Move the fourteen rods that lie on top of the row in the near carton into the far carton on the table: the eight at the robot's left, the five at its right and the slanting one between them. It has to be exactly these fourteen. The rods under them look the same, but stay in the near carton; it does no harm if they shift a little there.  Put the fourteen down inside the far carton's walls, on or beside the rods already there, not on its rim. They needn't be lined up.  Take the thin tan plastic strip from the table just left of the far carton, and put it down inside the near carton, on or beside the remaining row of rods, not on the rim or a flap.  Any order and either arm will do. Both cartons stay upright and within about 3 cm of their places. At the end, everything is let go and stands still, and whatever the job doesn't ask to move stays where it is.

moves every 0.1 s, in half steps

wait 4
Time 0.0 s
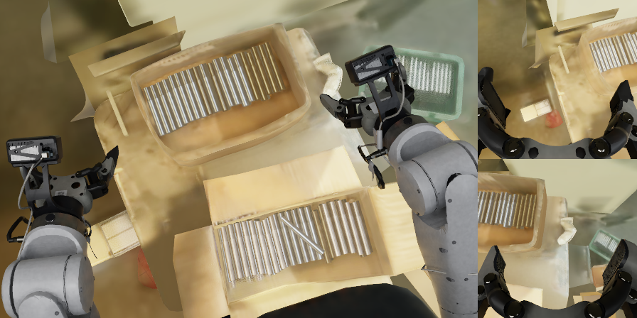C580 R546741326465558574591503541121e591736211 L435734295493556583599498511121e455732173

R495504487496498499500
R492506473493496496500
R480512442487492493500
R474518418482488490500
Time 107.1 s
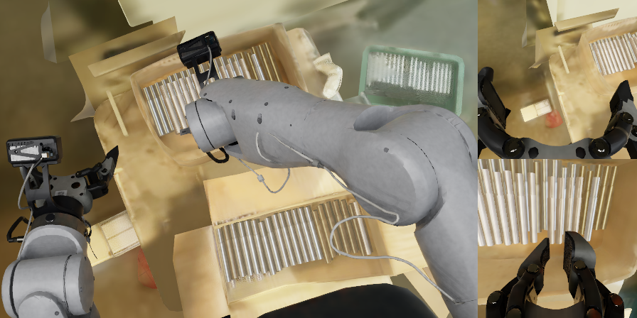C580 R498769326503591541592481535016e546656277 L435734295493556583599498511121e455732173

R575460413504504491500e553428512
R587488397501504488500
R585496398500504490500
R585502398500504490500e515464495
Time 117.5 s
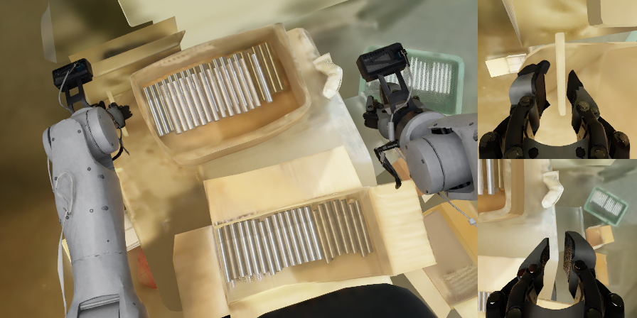C580 R557751320479581555594501534017e606630271 L438792325500592540592485535018e454719223

L506500501498500500491
L506500501500500500483
L504500499500500500488
L504502499500500500493
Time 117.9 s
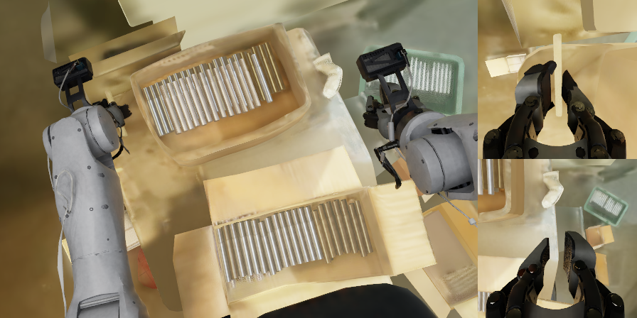C580 R557751320479581555594501534017e606630271 L438792325500592540592485536007e454719224

L504502499500500500493
L504502499500500500493
L505502497
L505502497
L504502499
L504502499
L504502499
L504502499
L504502499
L504502499
L504502499
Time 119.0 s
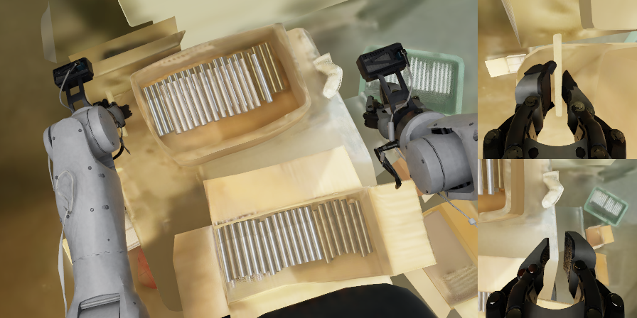C580 R557751320479581555594501534017e606630271 L438792325500591540592484536007e454719223

hold
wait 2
L498482498
L497462495
L504422482500510500493
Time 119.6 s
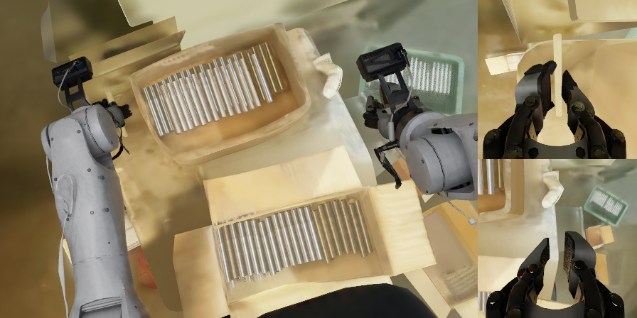C580 R557751320479581555594501534017e606630271 L439787323501592539593484534007e455720222

L513396468500516500493
L517380461503518503493
L525380454503520503493
L551410438503526503494
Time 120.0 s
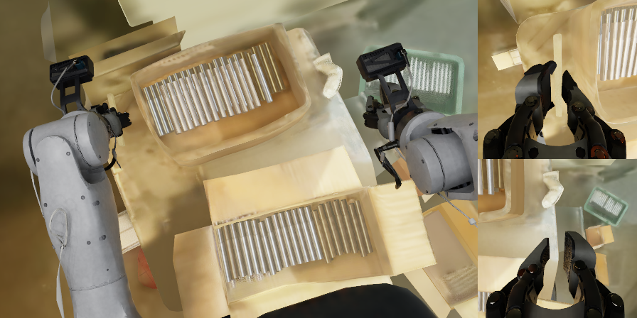C580 R557751320479581555594501534017e606630271 L445764314507592539596484521007e453724214

L574436427502530502494
L590478412499532504493e371494429
L586504405500534510493
L609510408498532502494
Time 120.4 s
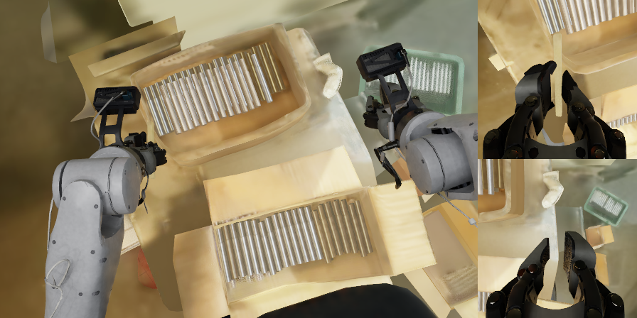C580 R557751320479581555594501534017e606630271 L464759298514591538599485500007e437725201

L606508412498530502493e475502457
L602506413500530502493
L604506413502530502493
L606506414500530502493e485498478
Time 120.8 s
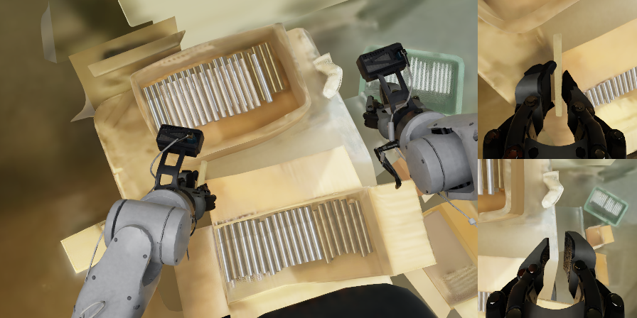C580 R557751320479581555594501534017e606630271 L486760280521592534597485480007e435726194

L607506410498530500494e479494491
L602506415502532502493
L604506415502530502493
L590544430500524500493
